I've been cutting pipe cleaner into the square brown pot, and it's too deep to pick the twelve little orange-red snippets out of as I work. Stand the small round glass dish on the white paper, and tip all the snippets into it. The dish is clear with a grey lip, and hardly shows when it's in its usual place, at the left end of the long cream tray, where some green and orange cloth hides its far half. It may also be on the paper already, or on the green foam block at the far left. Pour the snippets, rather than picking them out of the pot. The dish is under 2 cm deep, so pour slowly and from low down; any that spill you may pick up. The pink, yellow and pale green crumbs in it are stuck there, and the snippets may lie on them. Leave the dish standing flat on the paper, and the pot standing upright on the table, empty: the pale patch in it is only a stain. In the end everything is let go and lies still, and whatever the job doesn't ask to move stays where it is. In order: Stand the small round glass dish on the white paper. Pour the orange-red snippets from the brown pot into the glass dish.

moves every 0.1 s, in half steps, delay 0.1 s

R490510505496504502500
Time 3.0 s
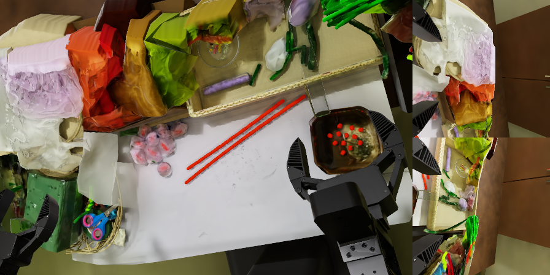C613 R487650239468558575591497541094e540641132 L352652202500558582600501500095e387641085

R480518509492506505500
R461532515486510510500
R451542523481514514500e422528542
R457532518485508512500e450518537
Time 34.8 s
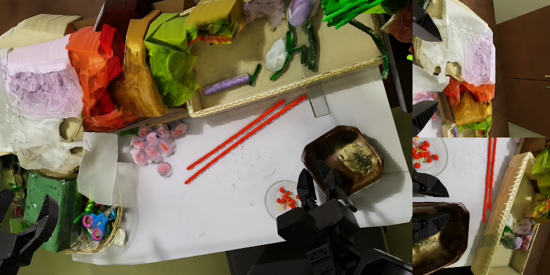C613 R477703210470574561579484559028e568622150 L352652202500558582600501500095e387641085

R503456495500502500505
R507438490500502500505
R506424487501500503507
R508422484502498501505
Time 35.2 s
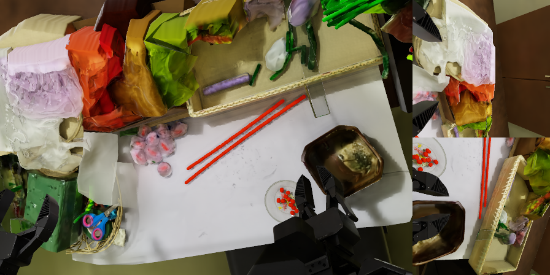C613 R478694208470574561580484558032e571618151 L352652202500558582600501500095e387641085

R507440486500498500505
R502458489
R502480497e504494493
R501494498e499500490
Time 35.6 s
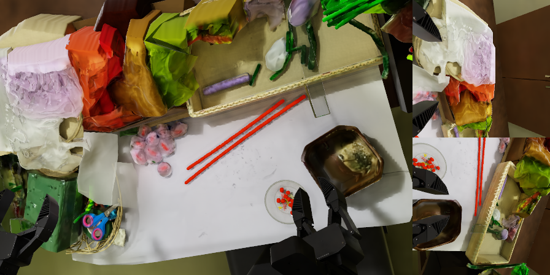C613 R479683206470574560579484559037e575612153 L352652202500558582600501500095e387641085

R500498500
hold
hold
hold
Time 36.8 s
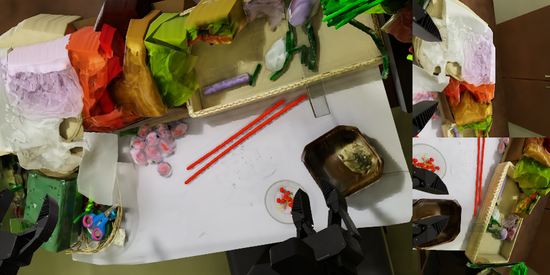C613 R479682206470574560579485559037e576612152 L352652202500558582600501500095e387641085

hold
hold
hold
hold
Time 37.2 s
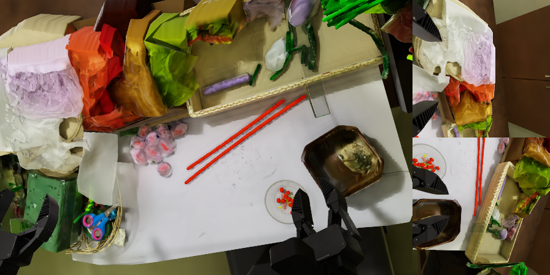C613 R479682206470574560579485559037e576612152 L352652202500558582600501500095e387641085

done
